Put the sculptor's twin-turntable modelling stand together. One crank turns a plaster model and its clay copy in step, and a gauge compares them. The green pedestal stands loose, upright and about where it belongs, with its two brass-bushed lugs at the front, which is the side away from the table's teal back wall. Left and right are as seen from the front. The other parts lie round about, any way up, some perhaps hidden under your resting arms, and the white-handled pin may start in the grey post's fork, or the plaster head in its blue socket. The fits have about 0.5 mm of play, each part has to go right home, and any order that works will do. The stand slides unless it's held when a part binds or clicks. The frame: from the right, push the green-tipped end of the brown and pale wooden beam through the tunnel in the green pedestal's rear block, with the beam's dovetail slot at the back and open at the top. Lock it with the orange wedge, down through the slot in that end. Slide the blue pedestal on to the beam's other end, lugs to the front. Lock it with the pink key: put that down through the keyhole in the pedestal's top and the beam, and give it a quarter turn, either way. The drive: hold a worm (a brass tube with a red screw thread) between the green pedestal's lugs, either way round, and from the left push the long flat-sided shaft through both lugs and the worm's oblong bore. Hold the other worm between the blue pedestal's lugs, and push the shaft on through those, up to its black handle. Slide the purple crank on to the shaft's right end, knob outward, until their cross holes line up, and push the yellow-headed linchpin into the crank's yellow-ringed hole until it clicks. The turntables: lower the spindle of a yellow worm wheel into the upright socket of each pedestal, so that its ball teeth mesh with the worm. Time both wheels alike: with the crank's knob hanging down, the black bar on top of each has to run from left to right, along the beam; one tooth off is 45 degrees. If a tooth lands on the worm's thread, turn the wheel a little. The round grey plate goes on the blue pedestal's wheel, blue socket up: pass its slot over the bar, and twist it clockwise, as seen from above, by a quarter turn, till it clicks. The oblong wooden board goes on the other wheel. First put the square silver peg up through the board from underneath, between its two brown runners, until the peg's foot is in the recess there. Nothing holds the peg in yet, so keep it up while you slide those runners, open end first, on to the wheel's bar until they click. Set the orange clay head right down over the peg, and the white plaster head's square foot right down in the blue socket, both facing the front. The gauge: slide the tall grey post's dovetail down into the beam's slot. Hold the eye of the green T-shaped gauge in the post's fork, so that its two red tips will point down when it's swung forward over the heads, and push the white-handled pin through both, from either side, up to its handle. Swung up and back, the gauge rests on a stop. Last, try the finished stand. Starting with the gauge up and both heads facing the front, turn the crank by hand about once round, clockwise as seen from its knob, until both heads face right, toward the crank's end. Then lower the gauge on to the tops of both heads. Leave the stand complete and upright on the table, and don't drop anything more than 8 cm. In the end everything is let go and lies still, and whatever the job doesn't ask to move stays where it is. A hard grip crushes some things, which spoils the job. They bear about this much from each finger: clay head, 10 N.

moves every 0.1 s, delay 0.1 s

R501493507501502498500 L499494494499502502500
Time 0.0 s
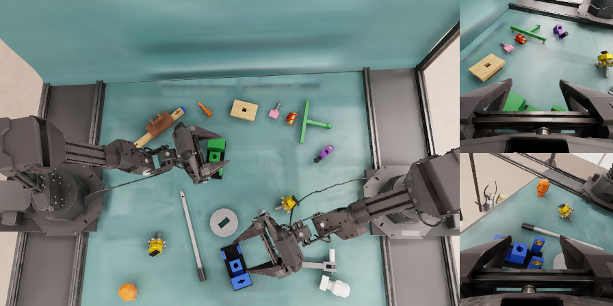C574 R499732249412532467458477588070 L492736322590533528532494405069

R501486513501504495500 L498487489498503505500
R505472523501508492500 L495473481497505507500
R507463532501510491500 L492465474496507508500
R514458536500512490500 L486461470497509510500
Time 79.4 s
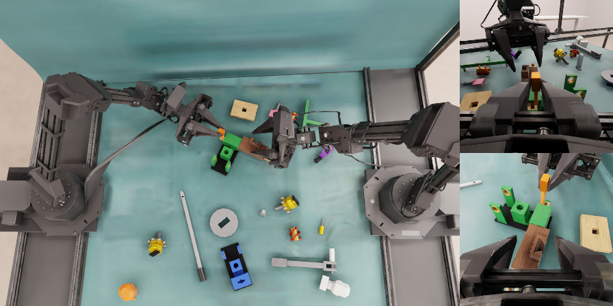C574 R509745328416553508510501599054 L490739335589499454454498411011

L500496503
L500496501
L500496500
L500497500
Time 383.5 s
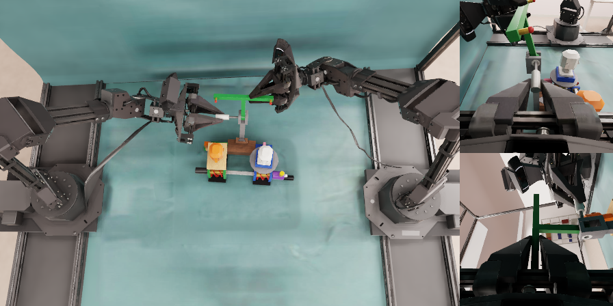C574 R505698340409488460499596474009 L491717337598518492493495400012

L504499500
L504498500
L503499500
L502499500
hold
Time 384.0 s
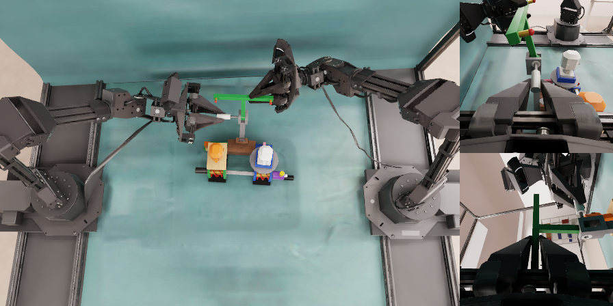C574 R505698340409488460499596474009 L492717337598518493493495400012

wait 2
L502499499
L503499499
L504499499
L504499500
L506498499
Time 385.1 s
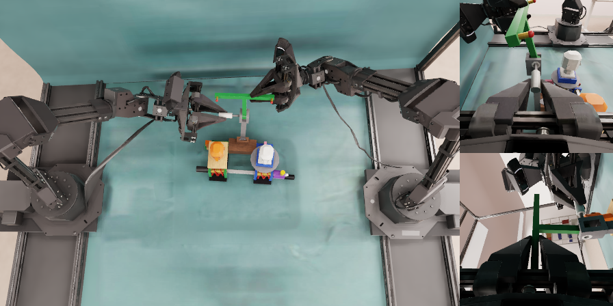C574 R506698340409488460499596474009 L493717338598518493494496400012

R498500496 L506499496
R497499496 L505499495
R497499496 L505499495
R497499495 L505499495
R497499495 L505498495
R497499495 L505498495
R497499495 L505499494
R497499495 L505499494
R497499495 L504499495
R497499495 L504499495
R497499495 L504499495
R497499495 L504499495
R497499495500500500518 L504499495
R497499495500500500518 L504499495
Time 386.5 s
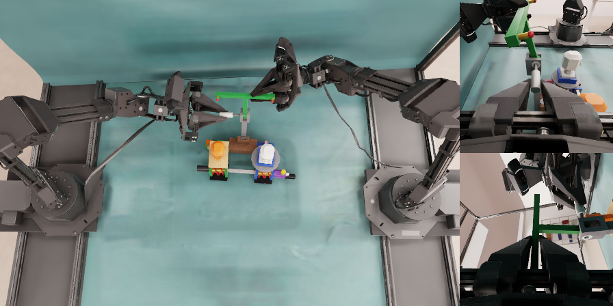C574 R506698341409488460499596474011 L494717338598518494494496400012

R497500494500499500514 L504499495
R500500496
L498500504
L498500504
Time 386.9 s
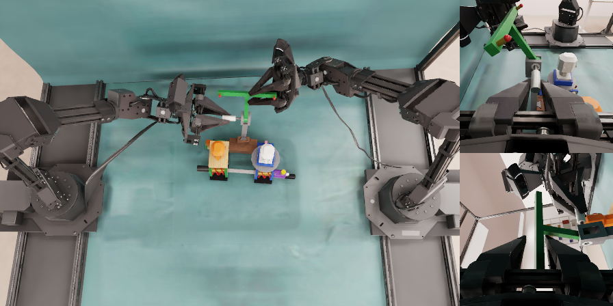C574 R505698340409488460499596473026 L495716336598518491492496400012

L498500504
L498500503
L498500502
R507499498 L499500502
R514498496 L499500502
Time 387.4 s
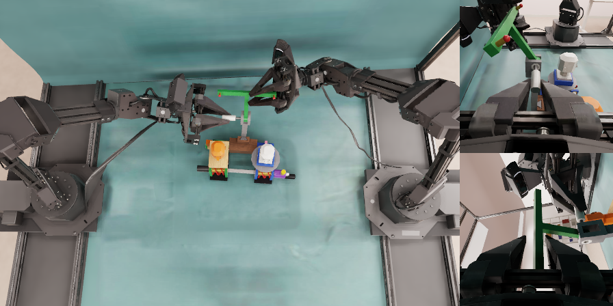C574 R506699339409488460500596473026 L495716336598518492492496400012

R518497495
R520496496
R520496495
R519497495
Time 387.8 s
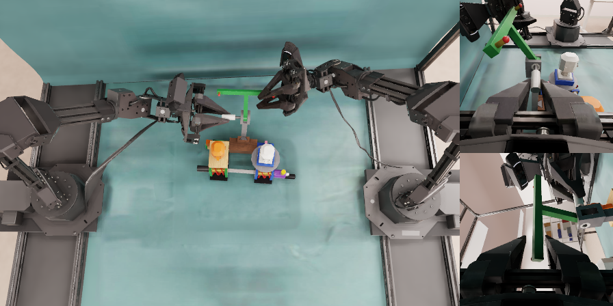C574 R511698337409488459499596473026 L495716337598518492493496400012

R516498496
R511499498
R509500499
R509500498
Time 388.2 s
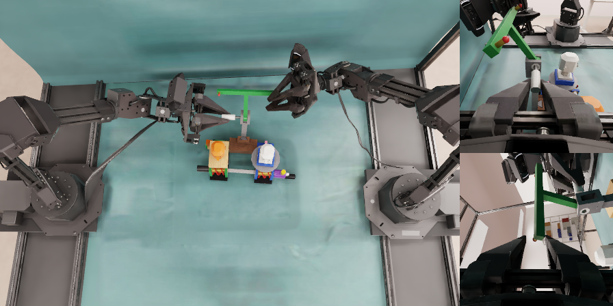C574 R516697335409488459499596473026 L495716337598518492493495400012

R509499498
R509499498
R508500498
R507500499
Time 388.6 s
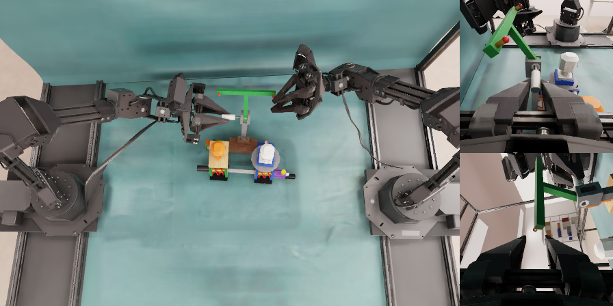C574 R519697334409488459499596474026 L495716337598518492493496400012

R504500500
R502501501
hold
R501501501
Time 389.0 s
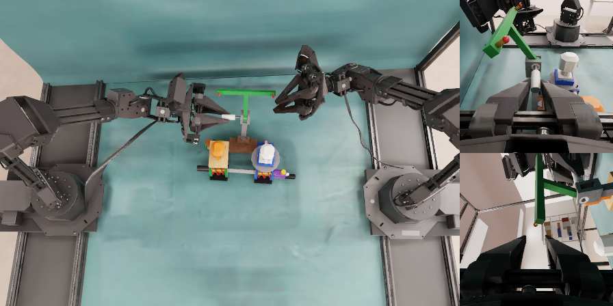C574 R520697334409488459499596474026 L495716337598518492493496400012

R501501502
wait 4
R501506488505500496507 L500500500
R502511476511499491507 L501500500
R507519459521498485500 L502500500
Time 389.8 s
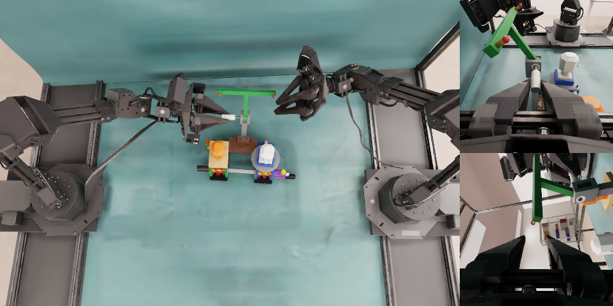C574 R521698333409492460502597477031 L495716337598518492493496400012

R511526446528496481500 L503500500
R520534445535496480500 L503501499
R527539450539496481500 L504501500
R534541462542496483500 L504501500
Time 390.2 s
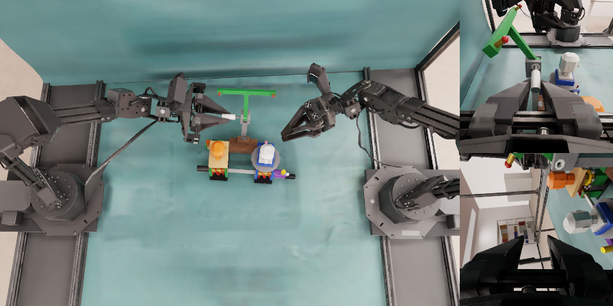C574 R526707316412526461523596512033 L495716337598518492493496400012

R538541470544496485500 L505501499
R538542478549494491500 L505502499
R536543482553490496500 L505502499
R524540484543486499500 L505501498
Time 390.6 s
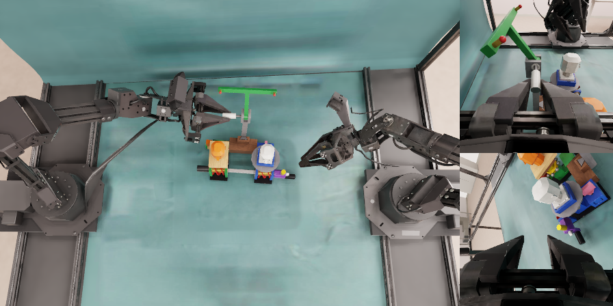C574 R539720305419555481532569565033 L496716338598518493494496400012

R513536485533485501500 L504501497
R501531488521487502500 L504501497
R495528489514489503500 L504501497
R492528494509492502500 L504501497
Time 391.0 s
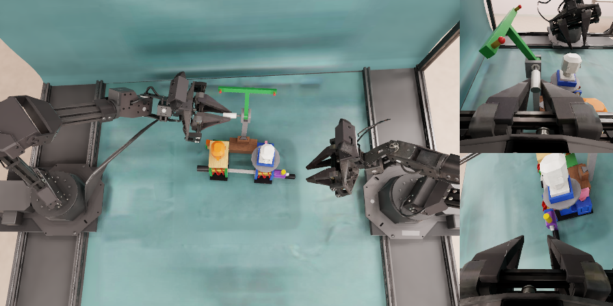C574 R543730301418557491514534593033 L496716338598518493494496400012

R491528498508495502500 L503502497
R494530502509498500500 L501501498
R497532505510500498500
R501533507511501496500 L500501498
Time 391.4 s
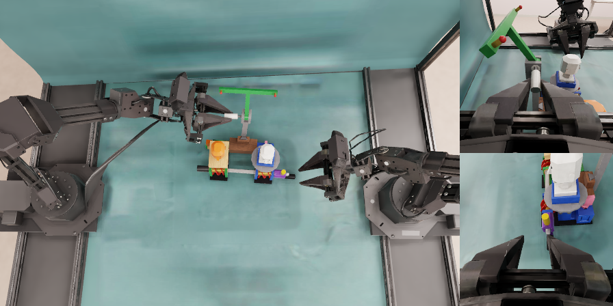C574 R539739302417555495504515599033 L497716337598518493493495400012

R504532509511501494500 L500501498
R506528507508501494500 L500501499
R506524505506501494500
R505516500502501496500
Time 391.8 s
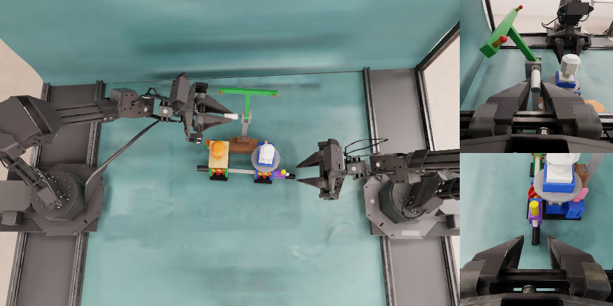C574 R540746306419558504505500600033 L497716337598518493493495400012

R504511497499501497500
R503507496498500498500
R502507496498499497500
R502506495498499498500
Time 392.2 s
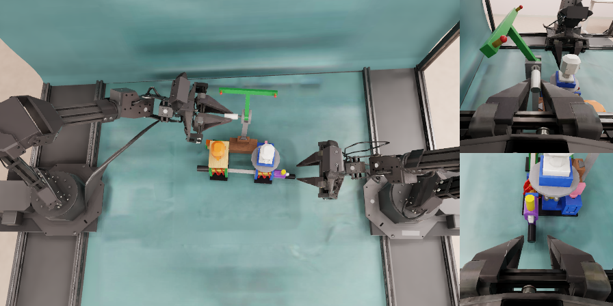C574 R540748307420559506506498600033 L497716337598518493493495400012

R503506496498500498500
R501504496
R501503497
R501502498
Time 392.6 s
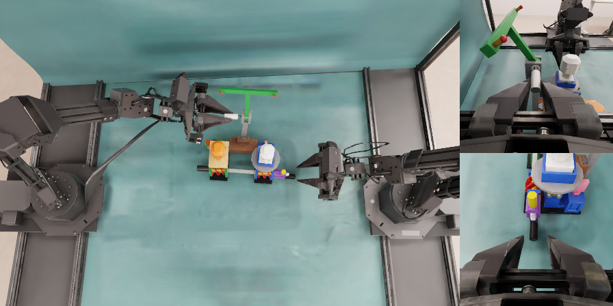C574 R541749306421560505506499600033 L497716337598518493493495400012

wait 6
L500500500500500501490
hold
hold
L500500500500500502490
hold
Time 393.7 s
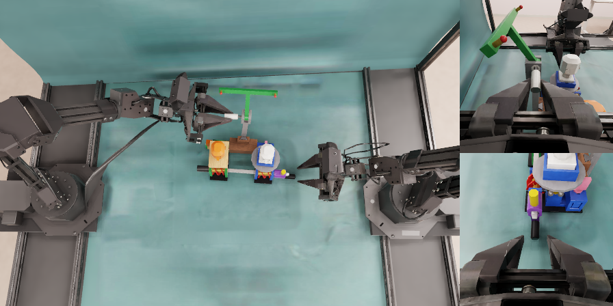C574 R541750305421561505506499600033 L497716337598518493493495400012

hold
L500500499
hold
L501499499500501501490
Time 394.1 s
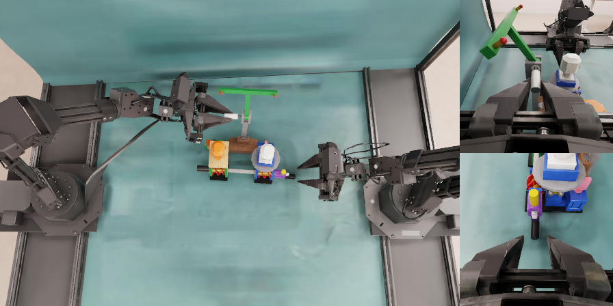C574 R541750305421561505506499600033 L497716337598519493493495400012

hold
hold
L500499500500500501490
L501499500
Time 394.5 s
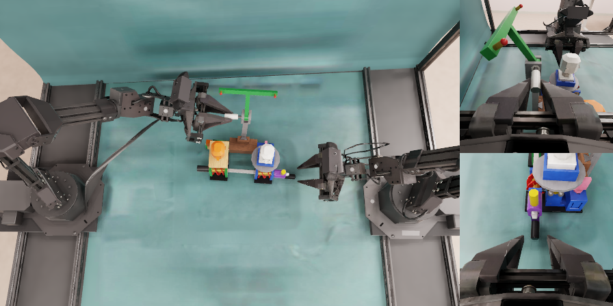C574 R541750305421561505506499600033 L497716337598520492493495400012

L502499500
L503499500
L503500500
L503500500
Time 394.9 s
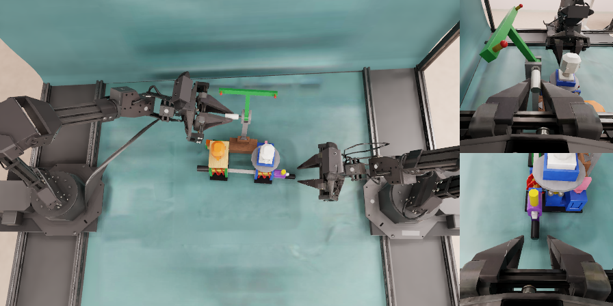C574 R541750305421561505506499600033 L497716337597521492493496400012

L503500501
L503501501
L502500502
L502500501
